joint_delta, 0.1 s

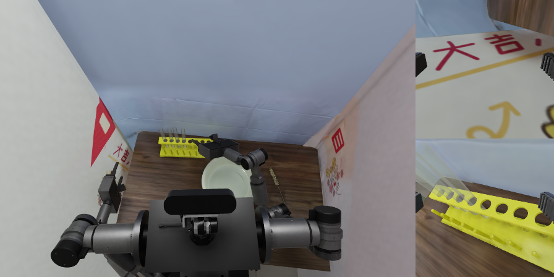R joints 120 -104 -106 -102 15 81 13, 454 -3 193, 63 54 -55, 35 -84 -41, 92. L joints -50 -128 56 -140 118 -53 -13, 328 394 127, 93 -2 -38, -38 4 -93, 92. Camera -85 -18 1237, 46 -1 -89, -3 -100 -1

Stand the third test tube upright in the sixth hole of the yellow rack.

R607460419569463522488500
